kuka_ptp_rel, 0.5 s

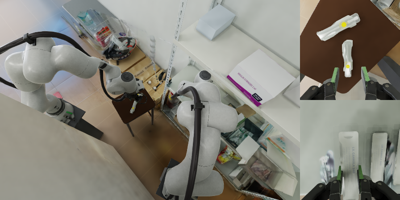R joints 27 35 -12 -118 11 160 31, 603 -333 786, 14 -1 -99, -37 -93 -4, 31. L joints -47 23 -5 -132 2 156 -61, 320 49 813, 0 -3 -100, 16 -99 3, 48. Camera -24 -264 1938, 33 17 -93, 46 -89 0

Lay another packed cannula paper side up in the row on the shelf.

R: PTP_REL {A1 -0.25, A2 -0.04, A3 0.21, A4 -0.13, A5 -0.02, A6 0.28, A7 -0.05}
R: GRIP(0.4)
L: PTP_REL {A1 0.34, A2 0.02, A3 -0.31, A4 0.13, A5 0.28, A6 -0.41, A7 -0.12}
L: GRIP(48.3)
